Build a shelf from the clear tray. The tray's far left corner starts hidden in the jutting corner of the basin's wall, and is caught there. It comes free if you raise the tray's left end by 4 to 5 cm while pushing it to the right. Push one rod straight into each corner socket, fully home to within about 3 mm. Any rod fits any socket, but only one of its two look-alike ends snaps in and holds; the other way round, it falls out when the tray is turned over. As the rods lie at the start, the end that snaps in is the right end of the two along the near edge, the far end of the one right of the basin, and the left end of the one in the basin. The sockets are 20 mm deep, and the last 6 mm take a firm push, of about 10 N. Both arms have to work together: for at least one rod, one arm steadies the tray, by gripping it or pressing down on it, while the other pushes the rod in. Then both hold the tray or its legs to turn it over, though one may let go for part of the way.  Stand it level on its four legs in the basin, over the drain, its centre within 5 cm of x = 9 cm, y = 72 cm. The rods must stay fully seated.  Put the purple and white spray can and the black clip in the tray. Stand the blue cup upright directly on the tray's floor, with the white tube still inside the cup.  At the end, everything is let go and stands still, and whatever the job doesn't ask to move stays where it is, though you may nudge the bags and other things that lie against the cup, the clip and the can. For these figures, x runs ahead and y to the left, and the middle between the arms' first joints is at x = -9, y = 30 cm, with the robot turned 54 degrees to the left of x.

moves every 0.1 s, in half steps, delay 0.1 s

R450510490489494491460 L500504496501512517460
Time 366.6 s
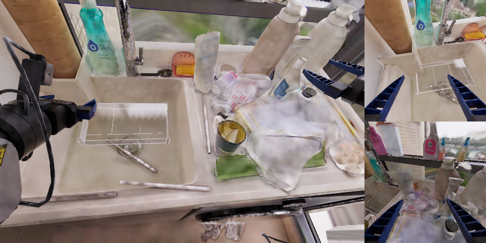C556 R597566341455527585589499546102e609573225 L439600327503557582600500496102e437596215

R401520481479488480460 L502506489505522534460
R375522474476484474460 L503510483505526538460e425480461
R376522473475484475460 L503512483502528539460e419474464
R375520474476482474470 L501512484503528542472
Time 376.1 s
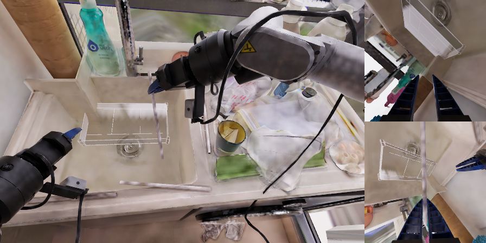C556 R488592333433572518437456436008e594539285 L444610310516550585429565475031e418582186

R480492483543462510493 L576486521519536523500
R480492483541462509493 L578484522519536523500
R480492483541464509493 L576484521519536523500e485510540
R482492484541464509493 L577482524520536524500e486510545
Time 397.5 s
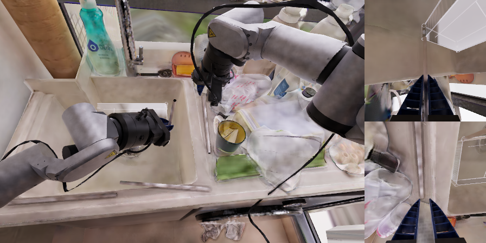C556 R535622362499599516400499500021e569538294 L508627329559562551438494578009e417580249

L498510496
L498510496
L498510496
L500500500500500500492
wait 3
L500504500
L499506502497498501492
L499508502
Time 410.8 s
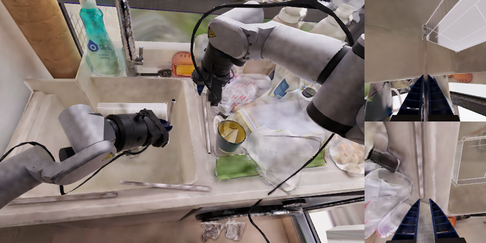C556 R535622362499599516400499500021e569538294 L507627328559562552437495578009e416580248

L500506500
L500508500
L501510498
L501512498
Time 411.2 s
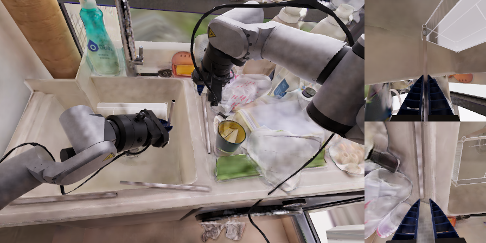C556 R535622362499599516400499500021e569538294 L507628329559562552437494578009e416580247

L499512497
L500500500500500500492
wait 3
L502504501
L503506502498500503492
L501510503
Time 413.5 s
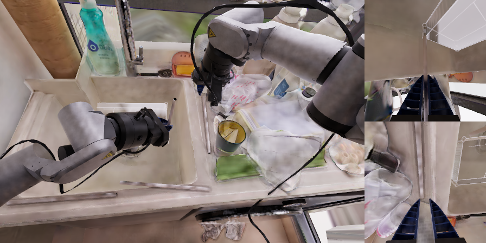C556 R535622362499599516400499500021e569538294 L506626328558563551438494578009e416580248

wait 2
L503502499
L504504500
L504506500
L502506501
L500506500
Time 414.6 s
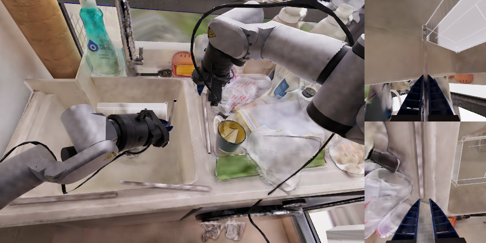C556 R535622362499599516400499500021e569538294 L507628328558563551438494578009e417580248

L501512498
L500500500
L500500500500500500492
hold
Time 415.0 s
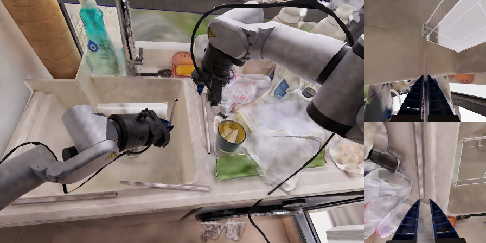C556 R535622362499599516400499500021e569538294 L507628329559562552438494578008e417580248

hold
L499502502
L499504502
L499506502
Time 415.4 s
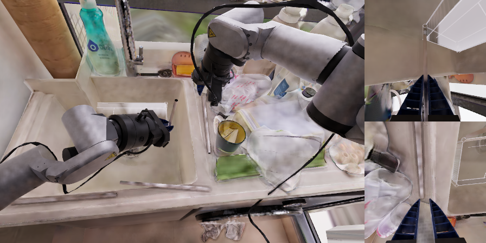C556 R535622362499599516400499500021e569538294 L507628329559562552438494578009e417580248

L502508501
L502506501
hold
hold
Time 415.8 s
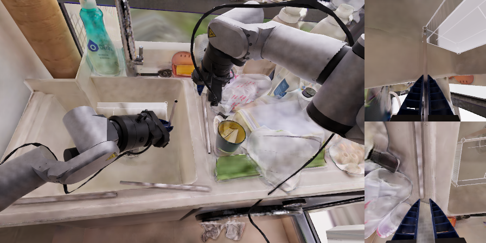C556 R535622362499599516400499500021e569538294 L507629329559562552438494578009e417581248

hold
L501504498
L500510500
L497514498497500501492
L497512498
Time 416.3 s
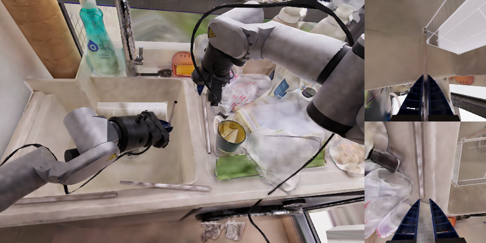C556 R535622362499599516400499500021e569538294 L507631329559562551438495578009e417581248

L496512500
L496512500
L497512498
L497514498
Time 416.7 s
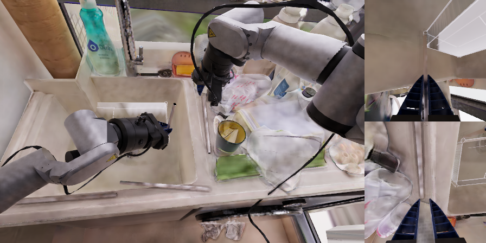C556 R535622362499599516400499500021e569538294 L507633329559562551438495578009e417581248

L495516497498500503492
L491520495
L490524494
L488528493495498504492
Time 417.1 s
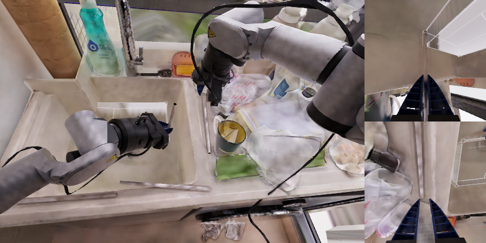C556 R535622362499599516400499500021e569538294 L507633329560561552438494578009e418581248

L486526492495498504492
L486526492494498506492
L484526492494500506492
L484526492494500506492
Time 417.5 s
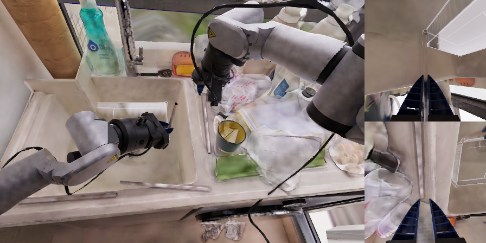C556 R535622362499599516400499500021e569538294 L508633330560561552438494578008e418581248

L484526492496498507492
L485526493496498507492
L485526491494498506492
L485526491494498506492
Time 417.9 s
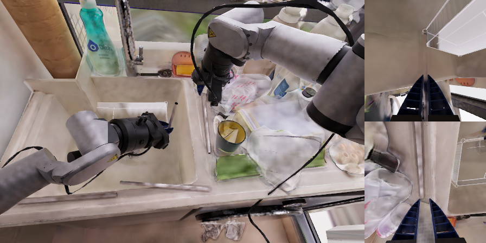C556 R535622362499599516400499500021e569538294 L508633330560561552438494578008e418581248

L485526491494498506492
L491514495498500503492
L497500501500500500492
hold
L496504500
L496504500
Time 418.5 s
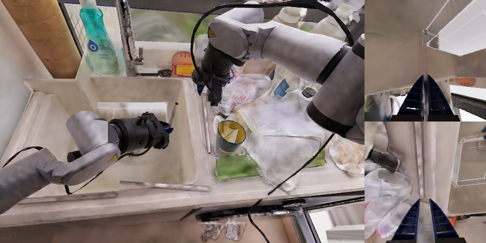C556 R535622362499599516400499500021e569538294 L508633330560561552438494578008e418581248

L496504500
L496504500
L496504500
L496504500
L497502501
hold
L497502501
L496498500500500500492
L495494497502500497492
L493488496
L498486496503500495492
L498482499506500494492
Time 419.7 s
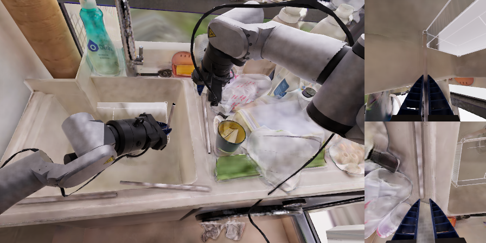C556 R535622362499599516400499500021e569538294 L506632329561559553438494578009e416581246

L498484499505500496492
L498482499505500496492
L500482500504502493492
L498484499504502493492
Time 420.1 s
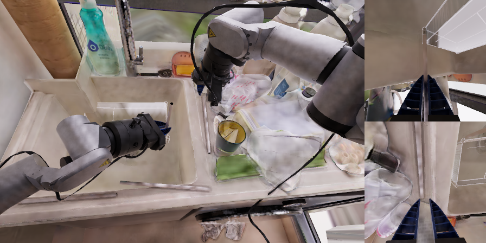C556 R535622362499599516400499500021e569538294 L505629328563556554438494578008e414581244

L497484498506500494492
L499482497504500493492
L498484499503500495492
L505484503506502494492
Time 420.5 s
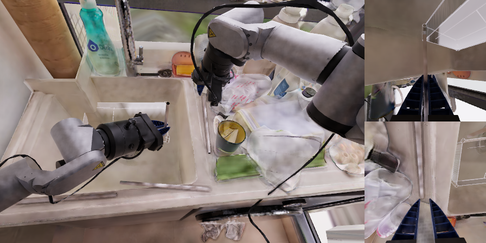C556 R535622362499599516400499500021e569538294 L504627328565552555438495578009e412580243

L511486505508502491492
L510492506505500491492
L507496504
L507496500
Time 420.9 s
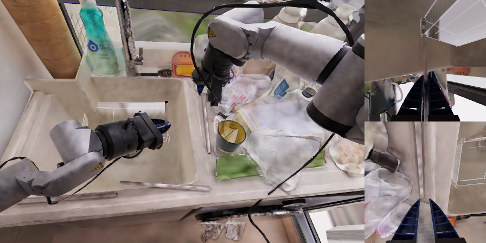C556 R535622362499599516400499500021e569538294 L505626329567547557438495578009e412580243

L506496499
L506494499
L504494500
L504494500
L504494500
L504494500
L508494502
L511494505
L508498502
L502504501
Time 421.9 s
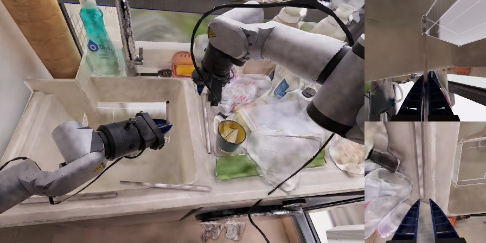C556 R535622362499599516400499500021e569538294 L506626329568547557438495578009e413581243

L502504501
hold
hold
hold
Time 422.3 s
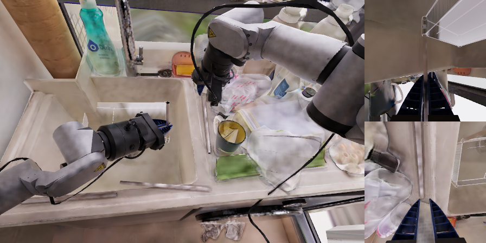C556 R535622362499599516400499500021e569538294 L506626329567547557438495578009e413581243

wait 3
L499500502
L499502502
L499504502
L499506502
L500504500
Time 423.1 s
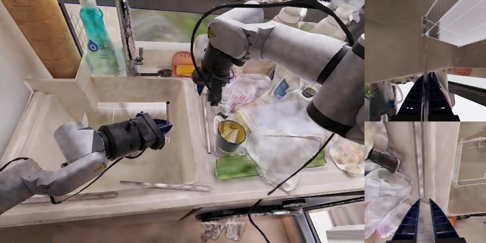C556 R535622362499599516400499500021e569538294 L506627329568547557438495578009e413581243

L500504500
L500508500
L500510500
L498510499
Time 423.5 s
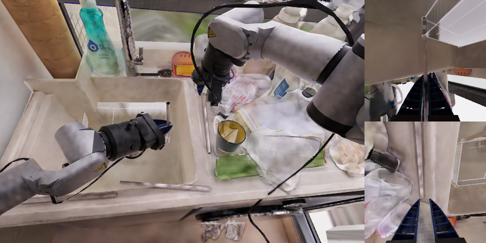C556 R535622362499599516400499500021e569538294 L507628329568547557438495578008e413581243

L499510502
L499506502
hold
hold
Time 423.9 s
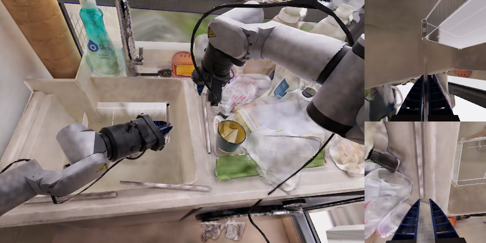C556 R535622362499599516400499500021e569538294 L507629329568547557438495578008e414581244

hold
L497508501
L497514501
L496516500
L492520498
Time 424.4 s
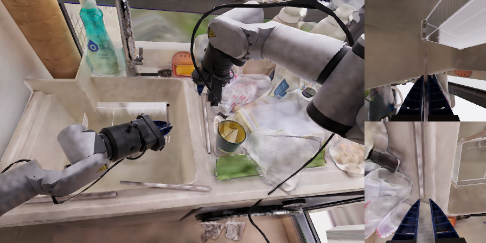C556 R535622362499599516400499500021e569538294 L507630330568546557438495578008e414581244

L491524495
L488528493497500505492
L486532492496500507492
L485536493494500506492
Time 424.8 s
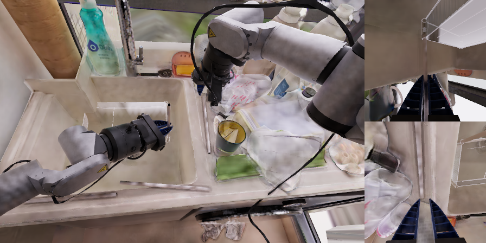C556 R535622362499599516400499500021e569538294 L507630330569544558438494578008e414581244

L484540492494498506492
L480542490493498507492
L479546489493498507492
L477546488493498507492
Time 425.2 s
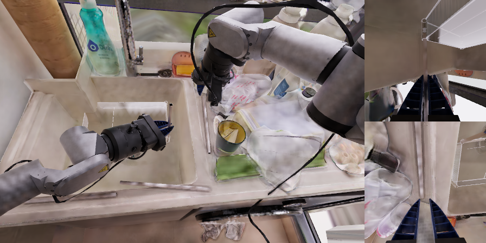C556 R535622362499599516400499500021e569538294 L508631330569544558438494578008e414581245

L477544488493498507492
L477542488493498507492
L477542488493498507492
L477540488492498509492
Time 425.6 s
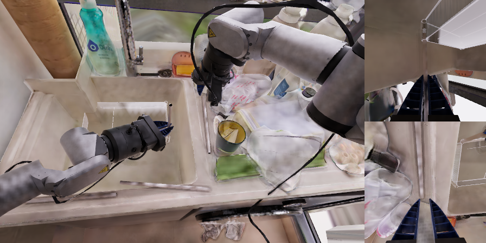C556 R535622362499599516400499500021e569538294 L508631330569543558438494578008e414581245

L477540488490498508492
L477540488491498506492
L479540489493498507492
L479540489493498507492
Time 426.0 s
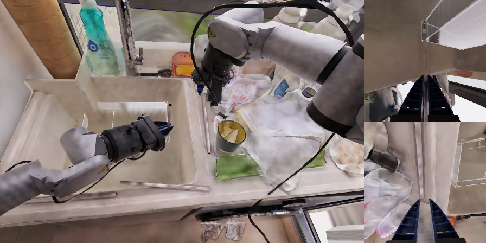C556 R535622362499599516400499500021e569538294 L508631330569543558438494578008e414580245

L479540489492498509492
L490520494497500505492
L498500499500500500492
hold
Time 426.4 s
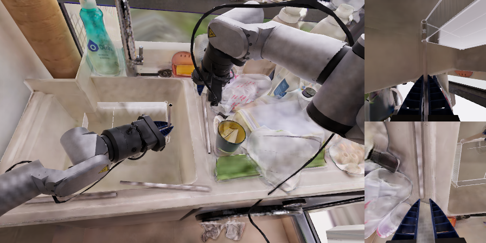C556 R535622362499599516400499500021e569538294 L508631330569543558438494579008e415581245

L496504500
L496504500
L496504500
L496504500
L496504500
L496504500
L496504500
L499506497498500503492
L502508497499500506492
L498512496
L494518494496498502492
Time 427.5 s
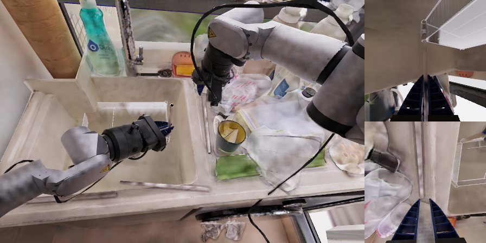C556 R535622362499599516400499500021e569538294 L508631330569545557439493579008e415581245

L491524492
L489528491495500504492
L489532491494500506492
L486534492494500506492
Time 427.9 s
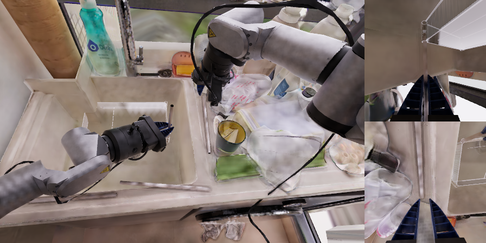C556 R535622362499599516400499500021e569538294 L508632330569545557439493579008e415581245

L488532493494500506492
L485536491495498509492
L483540489493498507492
L482540487491498506492
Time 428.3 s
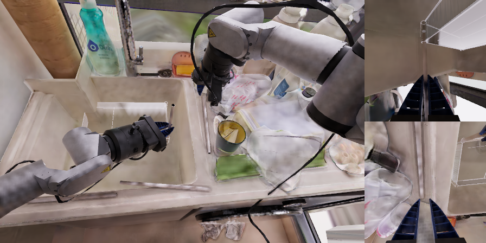C556 R535622362499599516400499500021e569538294 L508632330569544558438493579009e415581245

L500500500500500500492
hold
L498504499
L498504499
L497496501497500501492
L496490502496500502492
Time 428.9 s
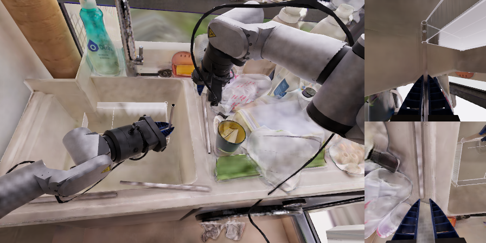C556 R535622362499599516400499500021e569538294 L508632330569545557438494579008e415581245

L498490503
L499484506499498502492
L499480509497498501492
L500484507
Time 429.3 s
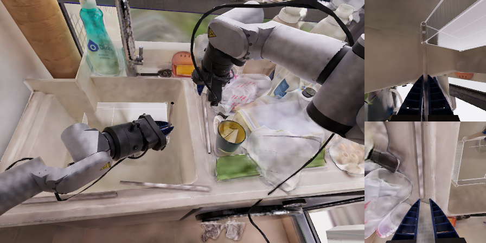C556 R535622362499599516400499500021e569538294 L508631331568548556438496578008e415580246

L500482507
L499476509497500501492
L499480509
L501478510
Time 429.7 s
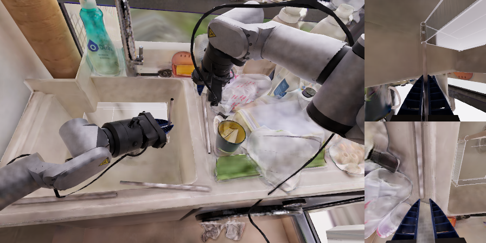C556 R535622362499599516400499500021e569538294 L508628331567549555438497578008e414580247

L500478507500500500492
L500478507
L502478508500500500492
L502476508
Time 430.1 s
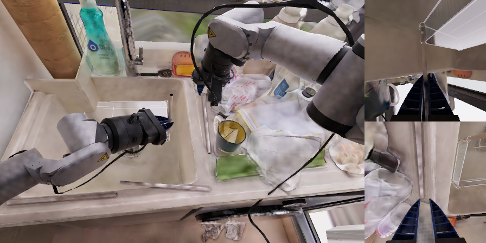C556 R535622362499599516400499500021e569538294 L507627332567550554438498578008e414579247

L502476508
L504478505502500501492
L507476504500500504492
L507476507
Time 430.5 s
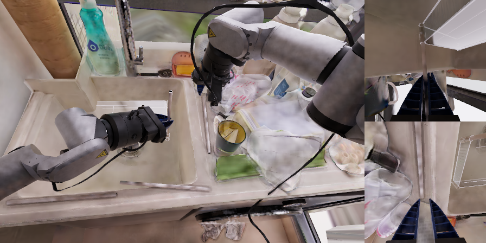C556 R535622362499599516400499500021e569538294 L507624332565553554437498578009e414578248

L509474505
L508474502502500501492
L508478502
L510476504503502502492
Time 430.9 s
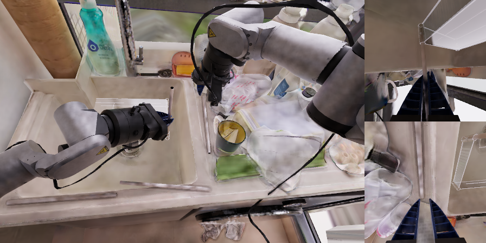C556 R535622362499599516400499500021e569538294 L507621332565554554437498578009e414578249

L510474504
L509474505
L513482506
L517488503
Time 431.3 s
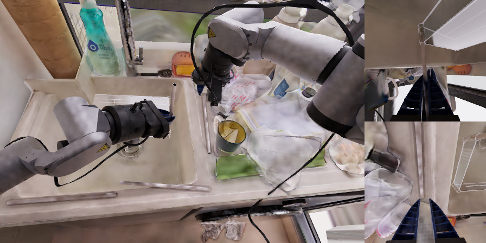C556 R535622362499599516400499500021e569538294 L508619332564555554438496578009e415577250

L523486505
L523486505
L521486504
L521486504
